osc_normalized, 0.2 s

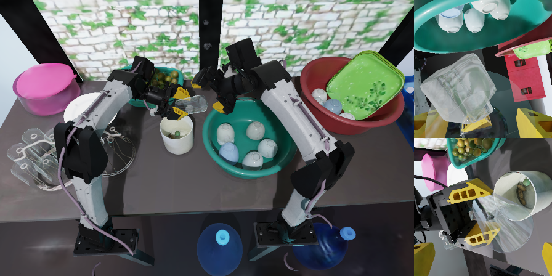R 359 -48 328, 37 65 -67, -23 -63 -74, 90. L 385 23 251, -8 -90 -43, 96 -19 21, 55. Camera -147 -27 854, 55 -3 -84, -4 -100 0

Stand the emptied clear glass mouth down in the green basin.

[0.008, 0.018, -0.028, 0.000, 0.000, 0.000, -0.92, 0.005, 0.025, 0.013, -0.134, 0.094, -0.029, 0.69]
